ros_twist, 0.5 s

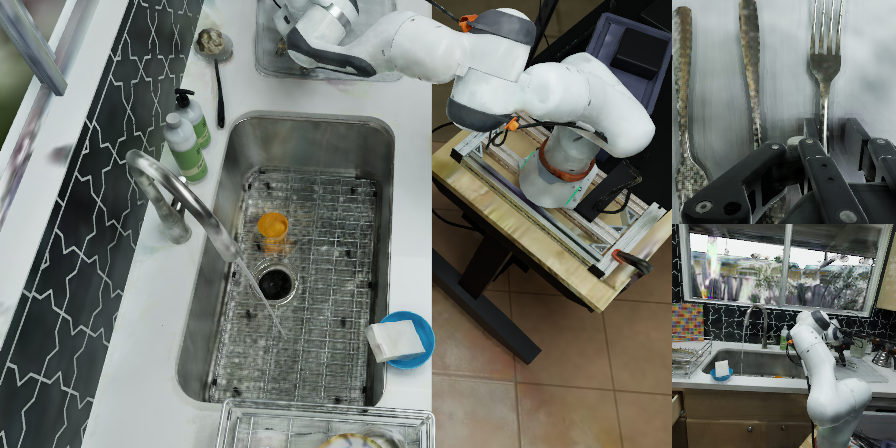R 201 -673 268, -36 -23 -90, -54 84 0, 26. Camera 925 188 1346, -31 -34 -89, -74 67 0

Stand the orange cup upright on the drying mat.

twist: {linear: {x: 0.002, y: 0.001, z: 0.006}, angular: {x: 0.00, y: 0.00, z: 0.00}}
gripper: {position: 0.026}
